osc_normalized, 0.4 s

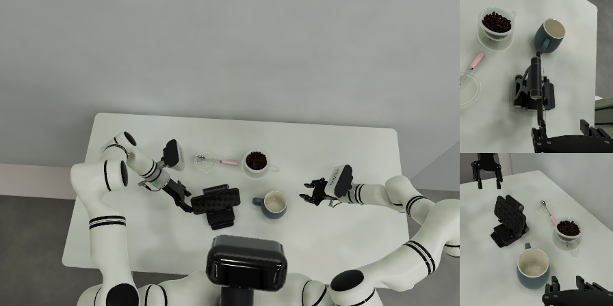R 349 -244 160, 29 58 -76, 89 -46 -2, 34. L 322 140 161, -22 -47 -86, -92 -19 34, 58. Camera -32 2 1367, 40 0 -92, -2 -100 -1

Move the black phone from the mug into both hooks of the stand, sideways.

[0.000, 0.000, 0.000, 0.000, 0.000, 0.000, -0.07, -0.098, 0.166, 0.139, 0.000, 0.000, 0.000, -0.88]
